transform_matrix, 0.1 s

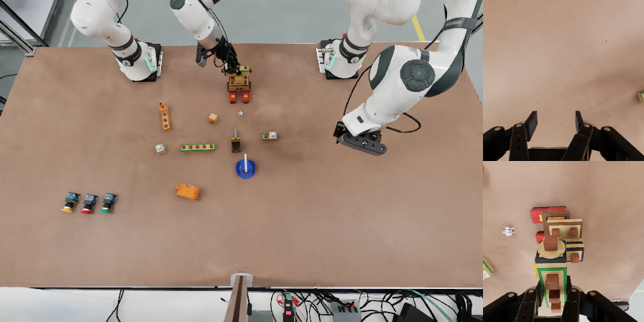R 131 -5 165, 0 50 -87, -100 1 0, 32. L 503 388 203, 0 0 -100, -37 -93 0, 57. Camera 826 28 928, -33 -2 -94, 0 100 -2
right matrix: -0.010 -1.000 0.002 0.131 -0.866 0.009 0.499 -0.005 -0.499 0.003 -0.866 0.165; gripper: 0.032
left matrix: 0.929 -0.370 -0.003 0.503 -0.370 -0.929 0.000 0.388 -0.003 0.001 -1.000 0.203; gripper: 0.057

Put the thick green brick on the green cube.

right matrix: -0.009 -1.000 -0.003 0.131 -0.863 0.006 0.506 -0.007 -0.506 0.007 -0.863 0.171; gripper: 0.000
left matrix: 0.929 -0.369 -0.002 0.503 -0.369 -0.929 0.000 0.388 -0.002 0.001 -1.000 0.203
